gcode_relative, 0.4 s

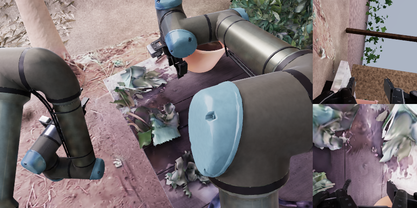R 628 69 121, 7 -4 -100, 80 59 4, 64. L 502 417 74, 98 -17 -6, 8 12 99, 53. Camera -11 -23 833, 55 16 -82, 17 -98 -8

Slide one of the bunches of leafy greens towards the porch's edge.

T1 G91 G1 X37.2 Y62.6 Z-44.1 A1.6 B3.2 C-7.9 S64.6
T2 G91 G1 X2.4 Y1.4 Z-44.8 A5.1 B-3.2 C-4.0 S53.2
